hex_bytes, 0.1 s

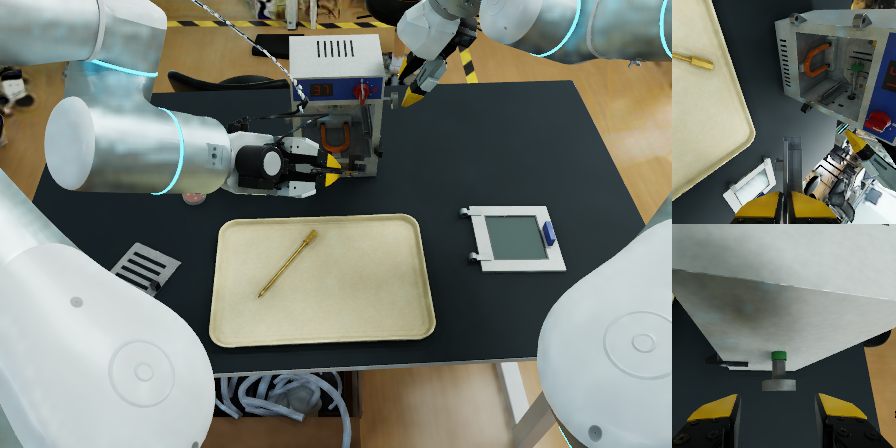R 134 676 858, -43 89 14, -6 -18 98, 54. L 2 630 601, 64 60 48, 8 -68 73, 3. Camera 857, 1 79 62, 100 -1 0

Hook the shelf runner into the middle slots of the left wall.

8008008008008008009BD800800800800800800FFF
